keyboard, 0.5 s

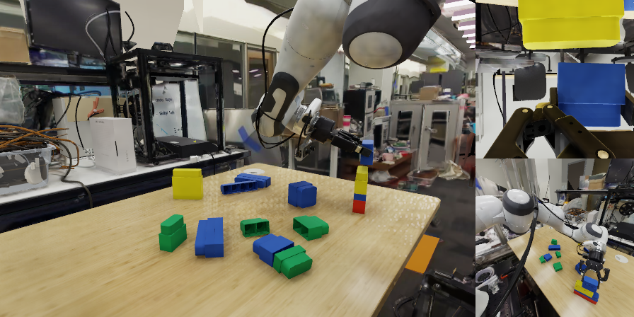R 369 147 755, 82 39 -41, 45 -3 89, 63. Camera 316, 0 21 98, 100 1 0

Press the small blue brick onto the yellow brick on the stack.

> x40
